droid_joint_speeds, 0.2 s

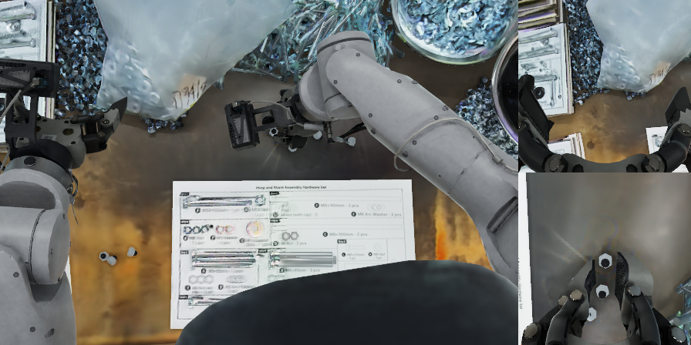R joints -35 -73 25 -60 -58 -53 49, 442 -35 14, -3 37 -93, 100 7 0, 20. L joints 88 -84 -92 -126 78 -8 -63, 462 235 241, 81 -14 -57, -18 -98 -2, 121. Camera 190 25 1047, 18 -2 -98, -12 -99 0

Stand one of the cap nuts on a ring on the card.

[0.12, 0.03, -0.25, 0.05, 0.08, 0.08, -0.18, 0.96, 0.00, 0.00, 0.00, 0.00, 0.00, 0.00, 0.00, 0.00]
